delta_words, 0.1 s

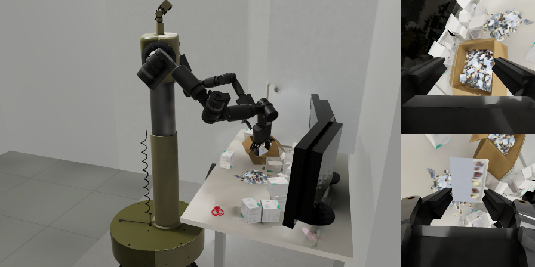R 318 718 1708, 12 87 48, 85 -34 40, 57. L 341 681 1991, 44 76 -48, -90 41 -17, 78. Base. Camera 888, 0 34 94, 100 0 0

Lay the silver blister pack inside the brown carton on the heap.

R right 21 down 3 away 41 tipaway 3 cw 2 tipright 1 close 6 L right 0 B500500499
